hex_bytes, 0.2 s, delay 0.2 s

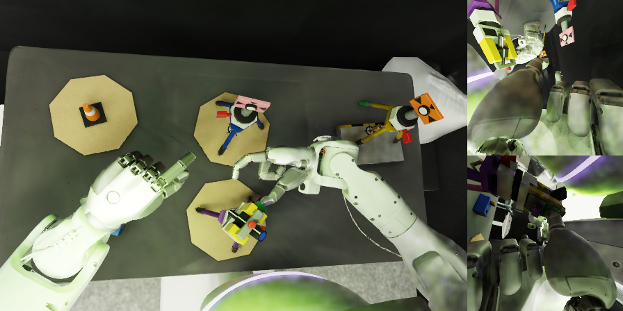R 161 650 37, -71 10 -70, 64 -32 -69, 67, tips -59 -51 202, -58 -130 201, -29 -73 101, -9 -77 96, 11 -85 87. L 19 554 71, 68 50 53, 15 -81 57, 29, tips -45 77 195, -45 114 195, -23 80 98, -2 81 92, 15 86 84. Camera 857, 19 97 16, 98 -19 0

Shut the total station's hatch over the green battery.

7F380882E800800800405800800800800800800800800800800800800800800800800800800800800800AA4800800800800800800800800800800800800800800800
